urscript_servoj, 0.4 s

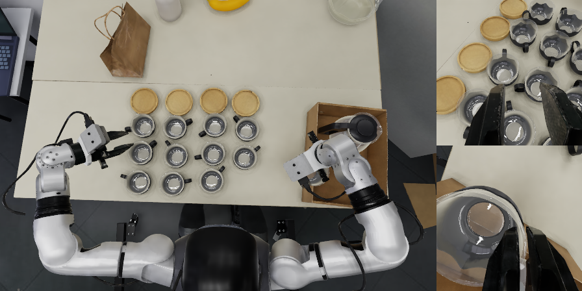R joints -124 -92 114 -9 25 -6 81, 241 -216 173, 0 9 -100, 86 51 5, 4. L joints -53 105 -54 15 -74 2 -74, 274 248 212, 41 -72 -56, -87 -49 1, 26. Camera 142 1 896, 18 2 -98, 3 -100 -1
servoj([-2.1606, -1.6079, 1.9812, -0.1646, 0.4281, -0.1134, 1.4074]) # right
rq_move(242) # right
servoj([-0.9255, 1.8410, -0.9418, 0.2619, -1.2964, 0.0348, -1.2902]) # left
rq_move(173) # left

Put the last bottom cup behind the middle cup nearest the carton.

servoj([-2.1569, -1.4123, 1.9924, -0.4086, 0.5275, 0.2108, 1.2085]) # right
rq_move(253) # right
rq_move(172) # left
